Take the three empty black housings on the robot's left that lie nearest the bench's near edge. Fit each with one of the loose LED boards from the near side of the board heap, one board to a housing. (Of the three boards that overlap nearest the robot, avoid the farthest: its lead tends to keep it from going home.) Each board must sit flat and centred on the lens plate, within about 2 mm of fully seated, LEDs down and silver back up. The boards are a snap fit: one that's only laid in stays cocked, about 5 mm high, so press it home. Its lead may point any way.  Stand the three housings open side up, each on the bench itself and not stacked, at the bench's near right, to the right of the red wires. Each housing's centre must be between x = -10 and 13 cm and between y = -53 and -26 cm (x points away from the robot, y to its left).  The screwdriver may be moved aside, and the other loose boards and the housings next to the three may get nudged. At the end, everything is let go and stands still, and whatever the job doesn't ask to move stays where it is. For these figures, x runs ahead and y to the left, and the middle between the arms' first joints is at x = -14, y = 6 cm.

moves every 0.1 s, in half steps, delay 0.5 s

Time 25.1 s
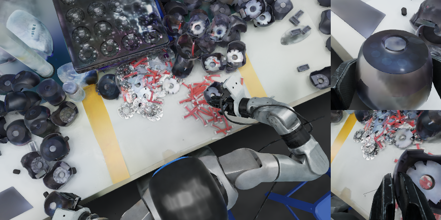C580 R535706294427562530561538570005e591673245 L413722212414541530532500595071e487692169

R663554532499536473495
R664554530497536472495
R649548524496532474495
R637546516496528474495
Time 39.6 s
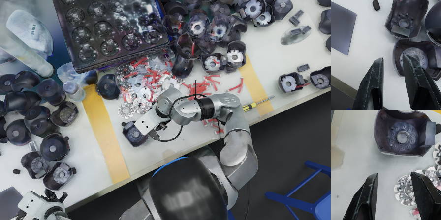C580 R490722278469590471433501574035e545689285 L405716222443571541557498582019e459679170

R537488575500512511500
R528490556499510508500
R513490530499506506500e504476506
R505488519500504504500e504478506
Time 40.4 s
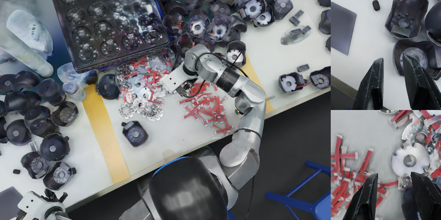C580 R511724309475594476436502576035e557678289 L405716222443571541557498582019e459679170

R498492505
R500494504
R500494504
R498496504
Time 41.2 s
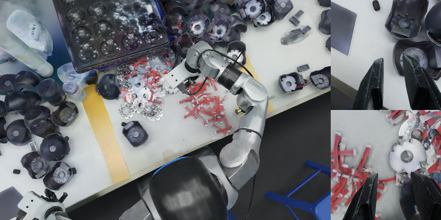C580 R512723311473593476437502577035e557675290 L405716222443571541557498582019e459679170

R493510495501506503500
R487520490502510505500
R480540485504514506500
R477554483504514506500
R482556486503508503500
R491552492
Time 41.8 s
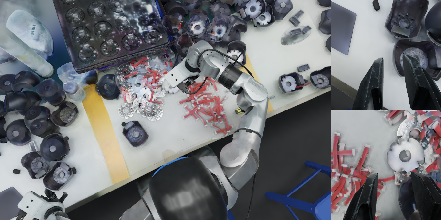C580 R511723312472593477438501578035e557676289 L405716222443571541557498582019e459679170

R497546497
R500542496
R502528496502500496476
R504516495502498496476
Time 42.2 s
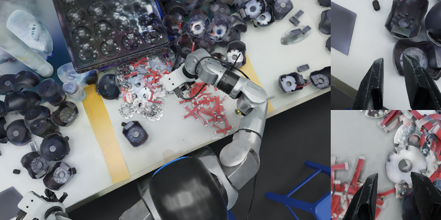C580 R508729310466592480444497583035e558679288 L405716222443571541557498582019e459679170

R504510495501498498486
R504510495501498498493
R504508495499498497493
R504508495499498497494
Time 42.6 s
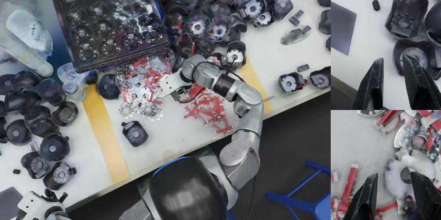C580 R506736309466592481445496584031e556682287 L405716222443571541557498582019e459679170

R504508495499498497504
R503508497
R498500490499500497490
R489492484499500497504
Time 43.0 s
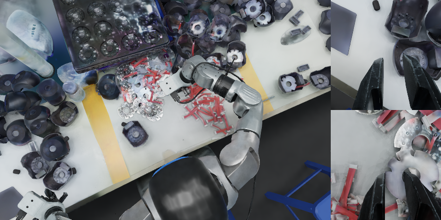C580 R506736309466592482445496584019e556683287 L405716222443571541557498582019e459679170

R476482476
R460472476
R459458469
R466448463
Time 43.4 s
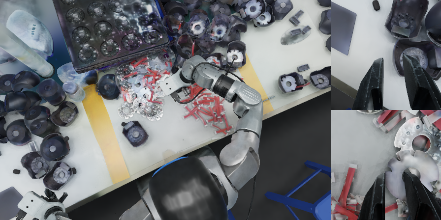C580 R506736309466592482445495583018e556683287 L405716222443571541557498582019e459679170

R500500500500500500500
R500500500
hold
R492488494
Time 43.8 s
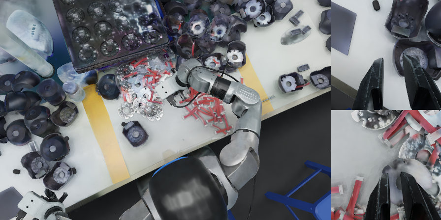C580 R503735305468593481445498583011e555683287 L405716222443571541557498582019e459679170

R495490502
R497492503
R497492503
R498482504501498503524
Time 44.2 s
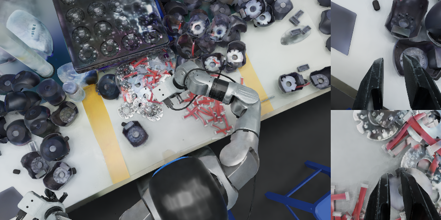C580 R501733303468593481445498583012e554683288 L405716222443571541557498582019e459679170

R500474504502500501524
R511462509505498504514
R520456513508498508500
R539460521519496513500
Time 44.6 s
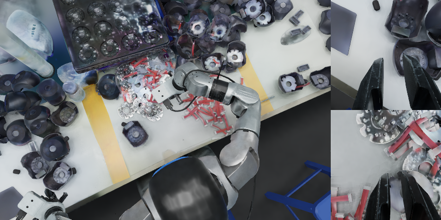C580 R501733302469593481445498583012e554682288 L405716222443571541557498582019e459679170

R548470521525494518500
R538478519523494517500
R519478513517492516500
R501484507510494511500
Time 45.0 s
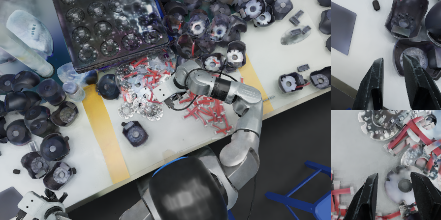C580 R503729303469593483444496583035e557681288 L405716222443571541557498582019e459679170

R500490504504498506500
R497494503
R499496502
R499496502
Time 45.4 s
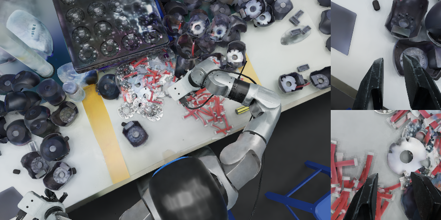C580 R512726307464593493443484581035e567677284 L405716222443571541557498582019e459679170

R499496502
hold
hold
hold
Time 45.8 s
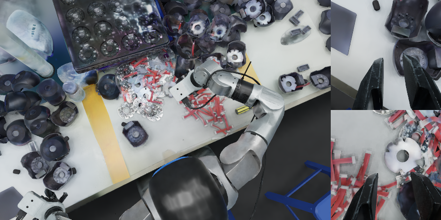C580 R512725307461592495442480579035e568676284 L405716222443571541557498582019e459679170

hold
R494510499499500502500
R488520497498502505500
R481542494496502505500
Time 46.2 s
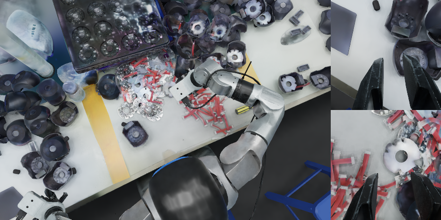C580 R512724307460592495443479579035e568676284 L405716222443571541557498582019e459679170

R479556493496500505500
R482558496
R489554500
R494544499
R495538498
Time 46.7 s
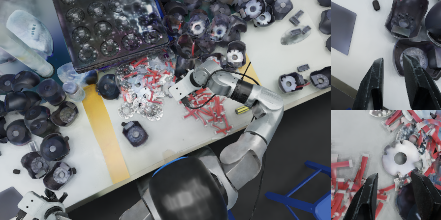C580 R510726307458590494444479580035e568678283 L405716222443571541557498582019e459679170

R499524497501498498476
R499514497501498498476
R500508496501498498486
R500506496501498498492
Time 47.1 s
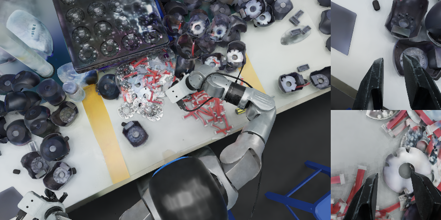C580 R507734306456589493445479581035e565682283 L405716222443571541557498582019e459679170

R500506496501498498492
R500506496501498498492
R500506496
R500506496
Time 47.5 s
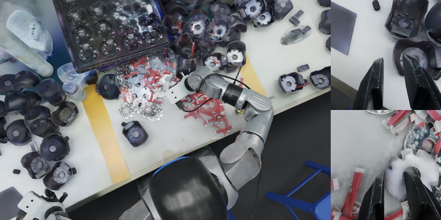C580 R507738307456589493445479581020e564684283 L405716222443571541557498582019e459679170

R493500490
R487492485
R472484475
R463476471
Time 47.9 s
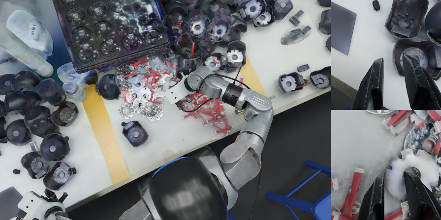C580 R507738307456589494445478580020e563684283 L405716222443571541557498582019e459679170

R461462465
R469454460
R483454464
R492458474
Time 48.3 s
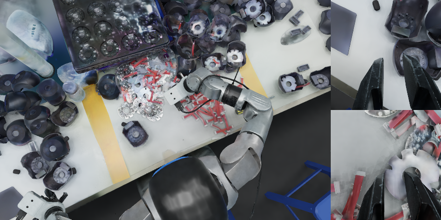C580 R506738305457590494445479581020e563685283 L405716222443571541557498582019e459679170

R497472488
R495482496
R496492498
R498492499
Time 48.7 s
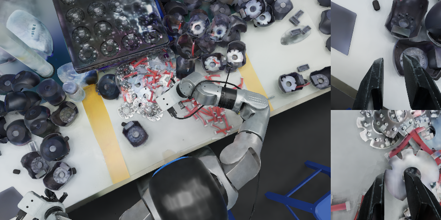C580 R500732299457590493444479580020e561684284 L405716222443571541557498582019e459679170

R498492499
R497492501
R497496501
hold
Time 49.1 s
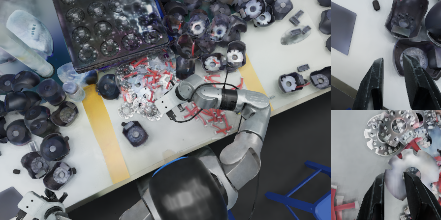C580 R500728297457590494444479580020e561683285 L405716222443571541557498582019e459679170

hold
hold
R494496493496500498490
R489494484495500496490
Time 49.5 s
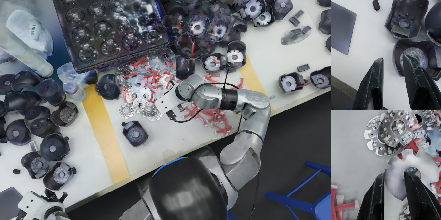C580 R499728297457590493444479580020e561683285 L405716222443571541557498582019e459679170

R476490461491498492490
R466488439486496487490
R454484416479494482490
R450482406475494478490
R454484410475494478490
R467488422479498478490
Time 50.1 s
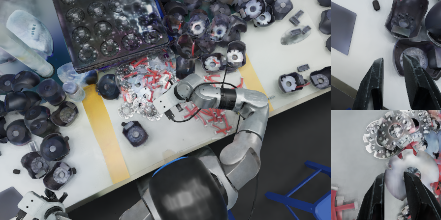C580 R498726296457590492444480581019e559683286 L405716222443571541557498582019e459679170

R480496450486500483490
R487500466490502487490
R496504485494502493490
R500502491
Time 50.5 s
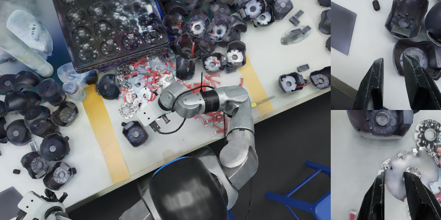C580 R487721282464591480439493579019e546683289 L405716222443571541557498582019e459679170

R503504499
hold
hold
hold
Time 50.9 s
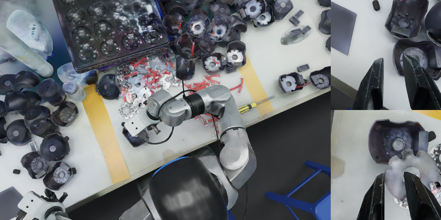C580 R483719273472592472438505578019e535682289 L405716222443571541557498582019e459679170

hold
hold
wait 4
R492504488
R484508478501498498490
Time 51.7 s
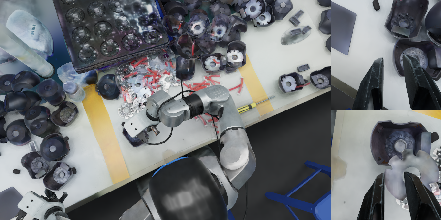C580 R483720273473592472438506579019e534682289 L405716222443571541557498582019e459679170

R470518463502498496490
R464526458502498495490
R471538472
R484544493502502496490
R494546508502502496490
R493542506499500497490
R495536507
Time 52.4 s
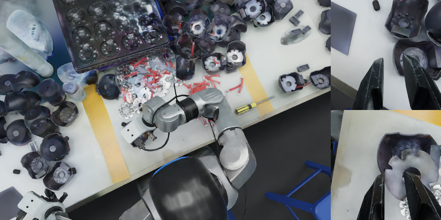C580 R480722267475592469436509577019e530684287 L405716222443571541557498582019e459679170

R495532507500500500490
R494522508500500500514
R492512508500498500509
R494506504502498501505
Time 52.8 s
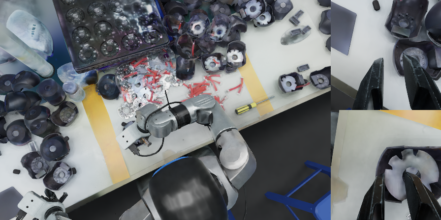C580 R477729264478592468437511577019e526687283 L405716222443571541557498582019e459679170

hold
R500488504
R502478510
R496478518513500506500
